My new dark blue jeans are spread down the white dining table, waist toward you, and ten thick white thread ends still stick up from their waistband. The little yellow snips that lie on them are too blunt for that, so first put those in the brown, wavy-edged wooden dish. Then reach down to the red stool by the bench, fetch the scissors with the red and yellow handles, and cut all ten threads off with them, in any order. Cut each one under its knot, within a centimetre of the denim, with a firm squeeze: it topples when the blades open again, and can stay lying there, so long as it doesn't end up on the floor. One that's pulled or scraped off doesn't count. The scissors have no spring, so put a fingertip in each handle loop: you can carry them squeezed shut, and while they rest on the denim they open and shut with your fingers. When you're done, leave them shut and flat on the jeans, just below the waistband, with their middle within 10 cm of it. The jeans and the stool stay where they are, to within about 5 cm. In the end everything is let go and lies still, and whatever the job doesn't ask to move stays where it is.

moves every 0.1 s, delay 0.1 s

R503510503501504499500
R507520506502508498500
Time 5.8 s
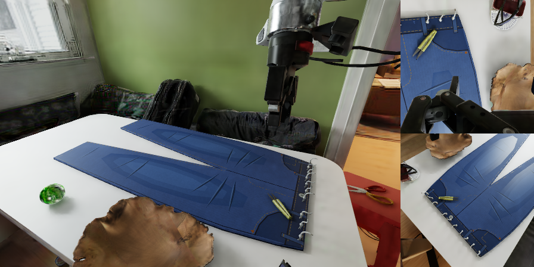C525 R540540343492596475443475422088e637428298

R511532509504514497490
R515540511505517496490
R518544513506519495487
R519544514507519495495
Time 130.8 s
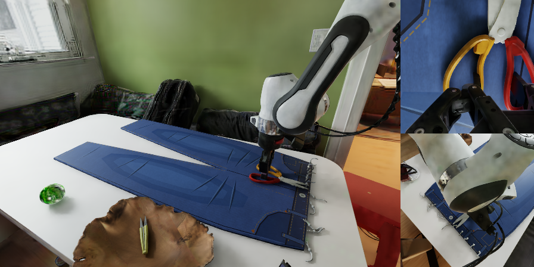C525 R556608394500600500451500413037e610456341

R502500499500500500468
R503500499500499500469
R503500499500499500469
R503500499
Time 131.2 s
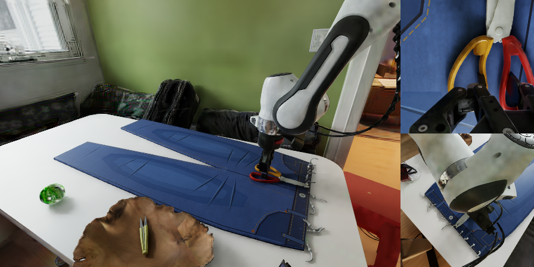C525 R556608394500600500451500413031e610456341

R503500499
R503500499
R503500499
R503500499500499499532
R503500499499499499532
R503501499499499499532
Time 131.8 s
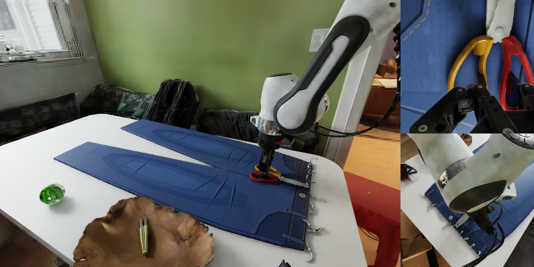C525 R557608394500600500451500413035e610455341

R501502499500499500524
R498501500500499500514
R496500502500500500505
R495499503
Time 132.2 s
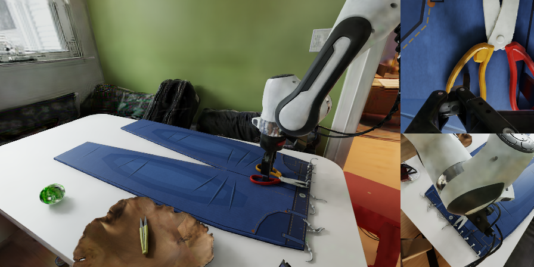C525 R558609393501600500451500413063e610455341

R495499503
R495497503
R495495503
R495495503500500501492
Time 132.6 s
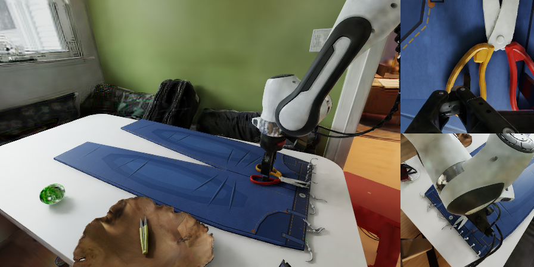C525 R558609393501600500451500413063e610455341

R495495503500500501492
R496496503500500500483
R496496502500500500489
R496497502500500500483
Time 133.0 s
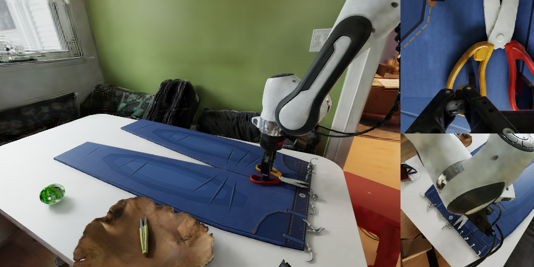C525 R558609393500600500451500413043e610455341

R497498502500500500492
R497499501500500500488
R497499500500500500495
R498500500499500500493
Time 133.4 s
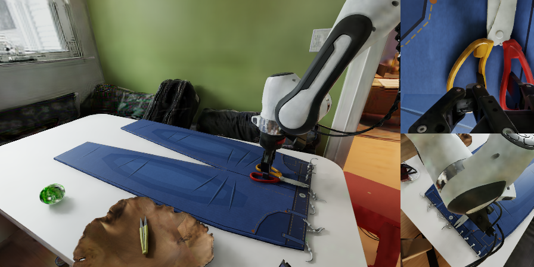C525 R557608394500600500451500413029e610455341

hold
R498500500500500500493
hold
R499501499500500500473
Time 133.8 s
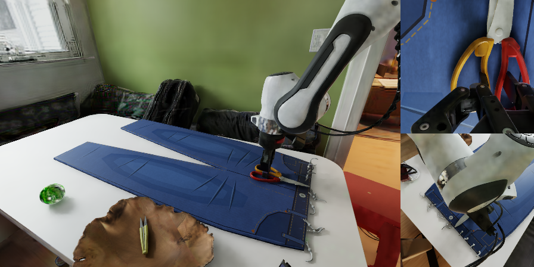C525 R557608394500600500451500413023e610455341

R500501499500500500477
R500501499500500500477
R500501499500500500477
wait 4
R497500505
R493498510
R492498517
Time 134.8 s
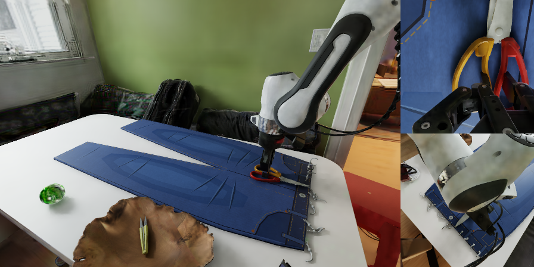C525 R557608394500600500451500413023e610455341

R493498522
R495500523
R498502522
R501503519
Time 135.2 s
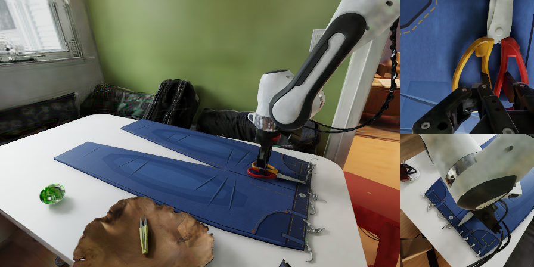C525 R555606398501600500451500413023e610456342

R502504517
R503503516
R503503516
R503503516
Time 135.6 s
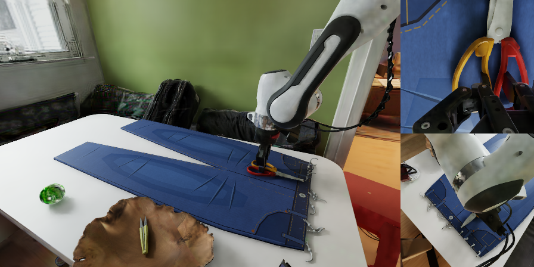C525 R556607401501600500451500413023e610457343

R502502513
R502502510
R501501507
R500501506
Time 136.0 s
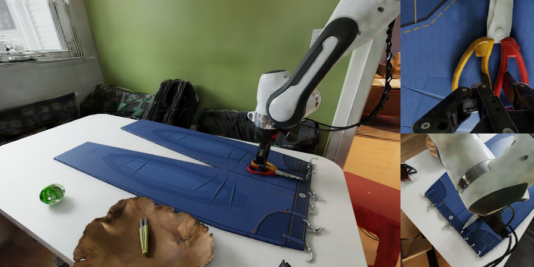C525 R556607403501600500451500413023e610458344

R500501506
R500501506
R500501505
R501501504
R500501502
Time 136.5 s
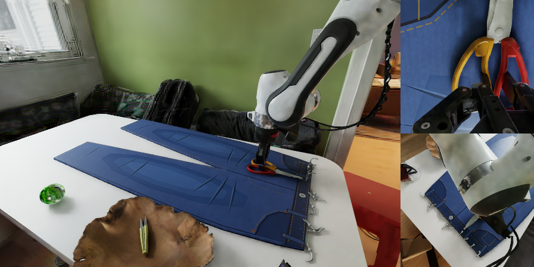C525 R556608405501600500451500413023e611459345

hold
hold
hold
hold
R503502497500500500533
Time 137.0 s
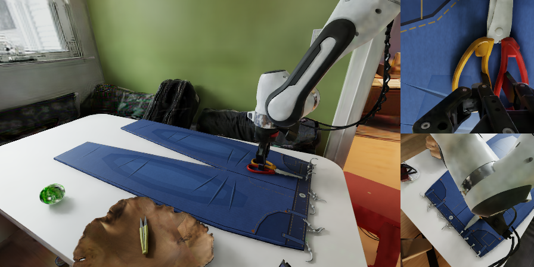C525 R556608405501600500451500413023e611459345

R506503495500500500533
R512503492500500500533
R518503489500500501524
R521502488500500501514
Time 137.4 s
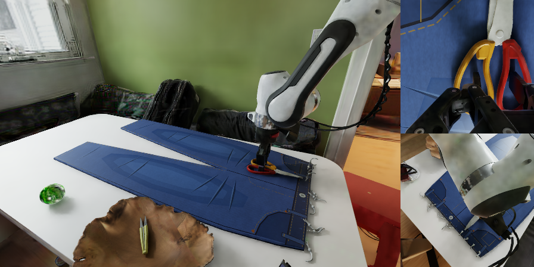C525 R558609404501600499451500413051e611459345

R522500487501501501505
R520498486
R519498486
R516498487
